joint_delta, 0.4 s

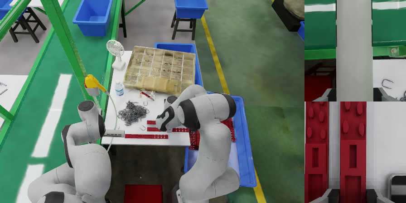R joints 11 27 3 -141 -6 167 -25, 450 -181 24, 0 0 -100, 100 0 0, 28. L joints 31 -49 -57 -171 -48 125 -25, 280 247 199, -1 4 -100, 100 0 -1, 33. Camera -146 -46 1158, 56 -1 -83, 2 -100 3

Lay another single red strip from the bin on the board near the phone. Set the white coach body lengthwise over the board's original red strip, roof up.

R502523497518498507501513 L464498436558449470409493
